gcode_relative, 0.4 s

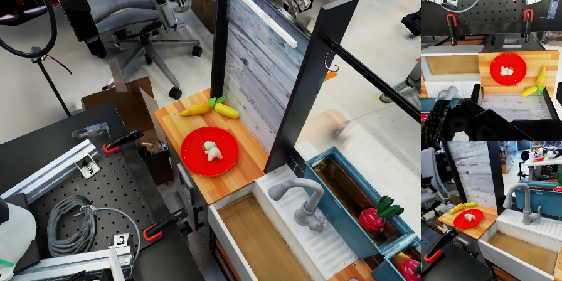R 320 80 637, 10 -7 -99, -1 100 -7, 87. Camera 295 -386 972, 26 50 -83, 89 -46 0

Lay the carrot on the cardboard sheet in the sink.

G91 G1 X28.8 Y20.8 Z-48.3 A0.0 B0.0 C0.0 S84.5
